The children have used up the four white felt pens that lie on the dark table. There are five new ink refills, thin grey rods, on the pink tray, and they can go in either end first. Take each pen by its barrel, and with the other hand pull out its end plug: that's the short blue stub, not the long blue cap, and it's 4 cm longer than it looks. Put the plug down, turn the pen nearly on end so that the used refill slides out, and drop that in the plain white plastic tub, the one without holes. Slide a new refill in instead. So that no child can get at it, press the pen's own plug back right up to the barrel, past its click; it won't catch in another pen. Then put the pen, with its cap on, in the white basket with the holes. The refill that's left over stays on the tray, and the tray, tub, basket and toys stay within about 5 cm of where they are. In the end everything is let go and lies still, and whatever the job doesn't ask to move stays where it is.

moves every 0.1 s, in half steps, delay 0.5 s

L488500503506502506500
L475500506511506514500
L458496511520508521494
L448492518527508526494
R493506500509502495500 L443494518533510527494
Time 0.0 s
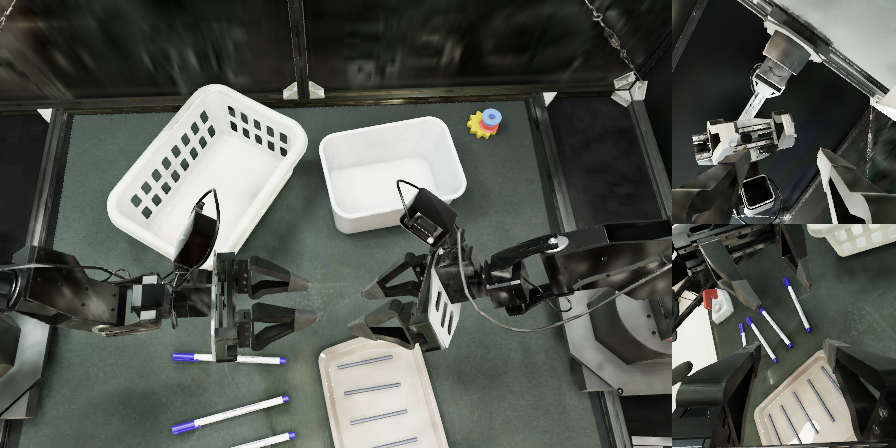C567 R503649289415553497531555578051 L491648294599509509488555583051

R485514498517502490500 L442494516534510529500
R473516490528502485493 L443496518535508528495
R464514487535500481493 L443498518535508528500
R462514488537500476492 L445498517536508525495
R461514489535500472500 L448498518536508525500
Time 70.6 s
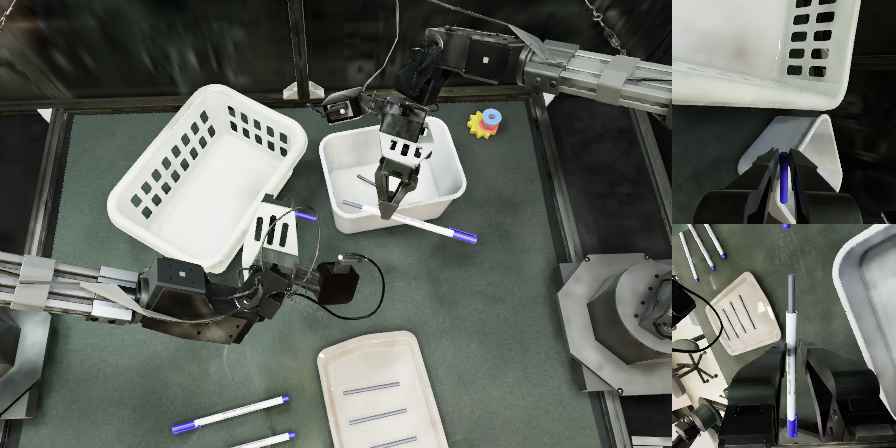C567 R514659325475582448525557578008 L480663332522558579520418554007

L522484498
L521486497
L517488497
L510490497
L506490499
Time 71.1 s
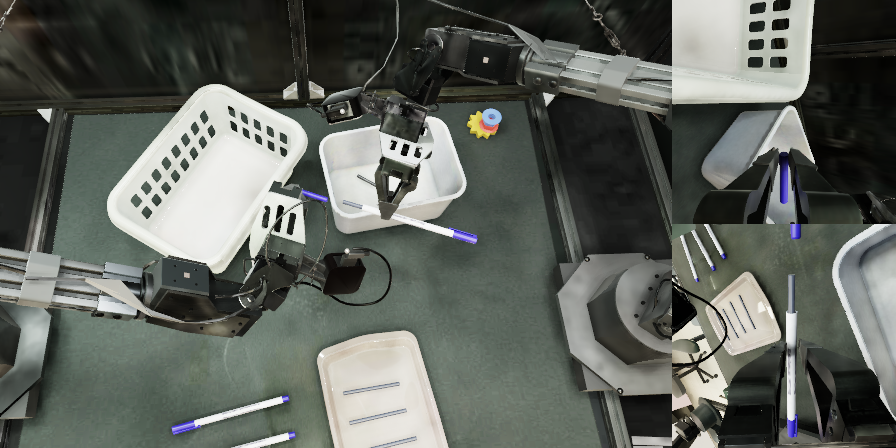C567 R514659325475582448525557578008 L485659336525551583520414547007

L507488496
L507488496
L507490496
L506490499
L504494500
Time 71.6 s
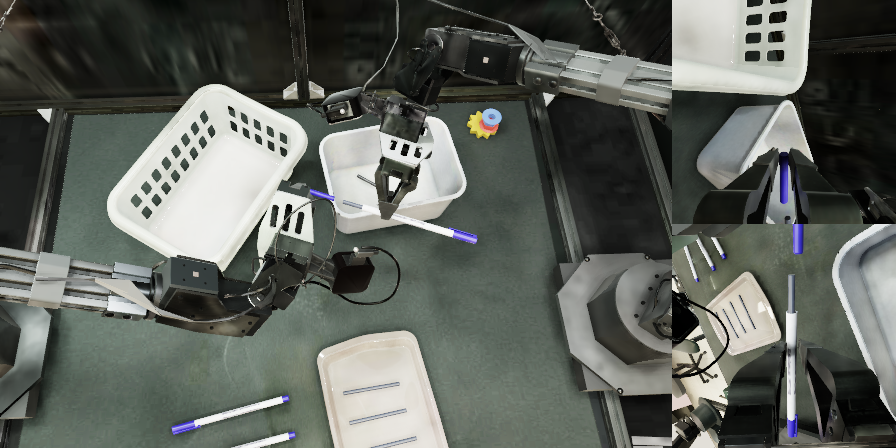C567 R514659325475582448525557578008 L486658336524551583519414547007

L503496498
hold
L502496499
L502498499
hold
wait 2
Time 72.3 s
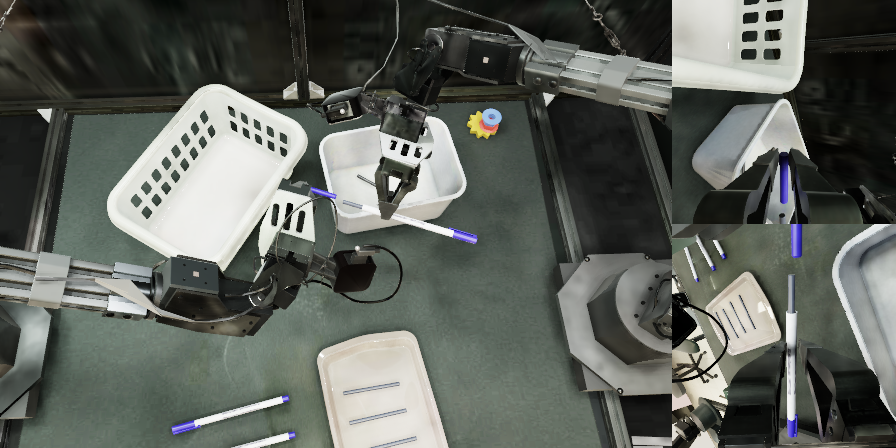C567 R514659325475582448525557578008 L487657336525550583518413546007

hold
L501496502504508511494
L503492505509516523494
L506488506511520531494
L508486505510522532494
L510484505510520532494
L511482507509520530494
L513482506509520530494
L514484508509520530494
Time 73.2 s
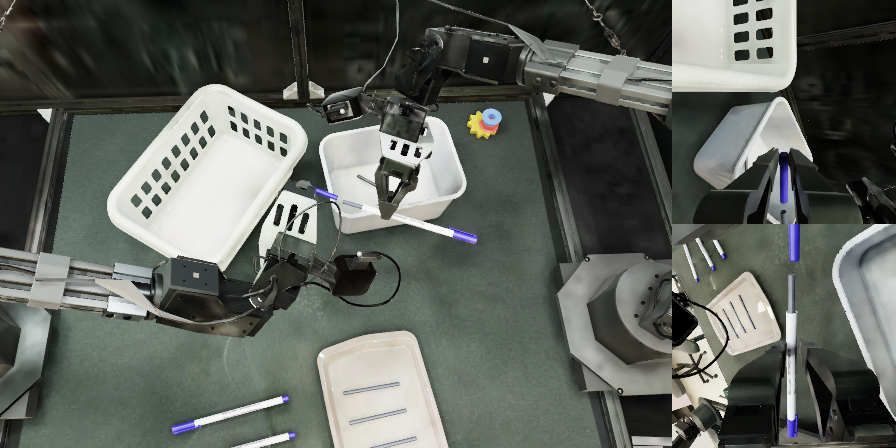C567 R514659325475582448525557578008 L488656336526549583535415539007

L513490506504510519494
L512496504502504508494
L511502503
L513504499
L509504499
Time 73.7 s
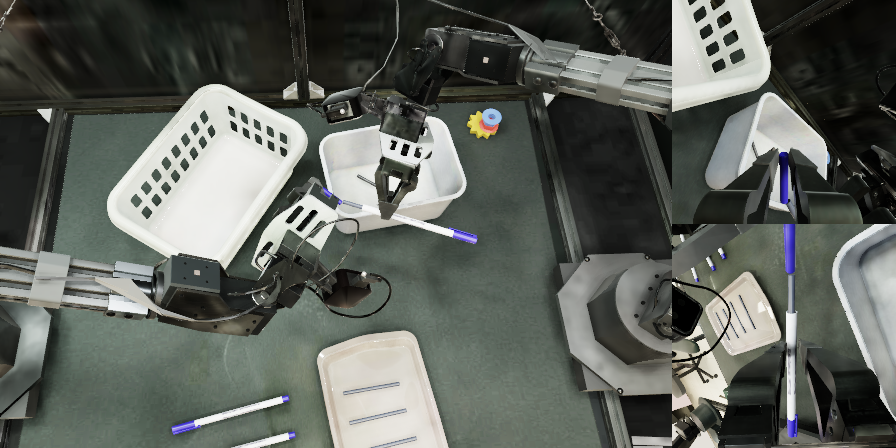C567 R514659325475582448525557578008 L491653336528549583558423526007

L508504498
L510506497
L510504497
L510504494
L512504493
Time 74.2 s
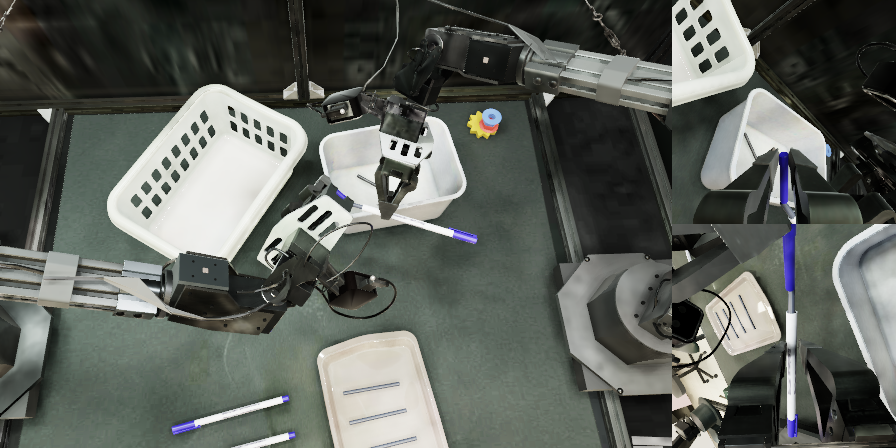C567 R514659325475582448525557578008 L494652336528549583560424524007

L510504494
L506504494
hold
hold
hold
